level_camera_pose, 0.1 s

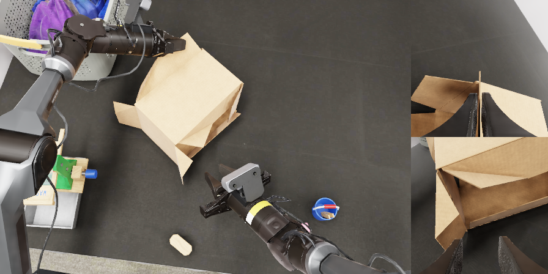R 23 744 206, -55 48 68, 83 25 50, 30. L -58 677 488, 82 50 29, 56 -58 -59, 3. Camera 854, 0 93 36, 100 0 0
R506686301445548568583525550030 L485669372582550529556442441003

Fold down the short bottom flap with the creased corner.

R506695302451541577585501553030 L485669372582550529556442441000
